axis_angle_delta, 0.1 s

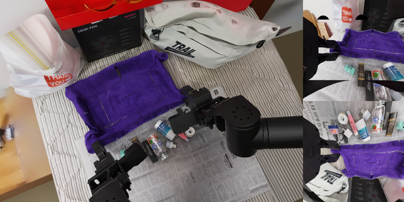R 415 -120 48, 49 2 -87, 87 3 49, 19. L 366 226 47, 65 16 -75, -73 -17 -67, 15. Camera 192 100 961, 27 -11 -96, -39 -92 -1

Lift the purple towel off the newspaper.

right gripper: 1.3
left rotation: 1.00 -0.06 0.03 0.1; gripper: 1.0
